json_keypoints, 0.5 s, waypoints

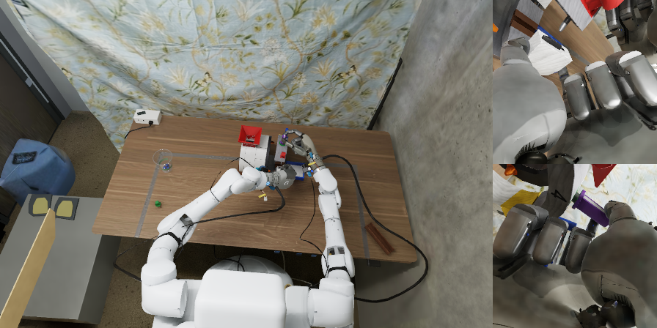R 720 -126 274, 20 98 0, -98 20 8, 15, tips -32 -159 231, -31 -184 232, -9 -152 134, 12 -153 130, 32 -157 124. L 620 -130 146, 89 0 -45, -3 -100 -5, 46, tips -58 142 228, -58 200 230, -23 155 127, -2 156 126, 18 164 119. Camera -106 5 1329, 54 2 -84, 6 -100 1
{"right": {"points": [696.4, -243.9, 274.1, 737.1, -129.7, 272.5, 702.7, -122.8, 275.1], "thumb": [-32.4, -159.4, 231.3], "index": [-30.9, -183.7, 231.6], "middle": [-9.4, -151.7, 133.9], "ring": [12.0, -153.3, 129.6], "little": [31.9, -156.6, 123.7]}, "left": {"points": [512.6, -130.1, 200.3, 618.8, -163.1, 144.5, 620.4, -97.3, 147.7], "thumb": [-57.5, 141.5, 228.5], "index": [-57.6, 200.4, 230.0], "middle": [-23.0, 155.4, 127.5], "ring": [-2.0, 156.2, 125.9], "little": [18.4, 164.2, 119.5]}}

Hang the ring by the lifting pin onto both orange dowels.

{"right": {"points": [696.5, -244.1, 274.0, 729.8, -128.4, 273.2, 710.3, -124.5, 274.7], "thumb": [-32.5, -159.2, 231.4]}, "left": {"points": [517.4, -129.9, 204.1, 622.9, -140.1, 146.9, 623.4, -120.1, 147.8], "middle": [-23.0, 155.3, 127.6]}}
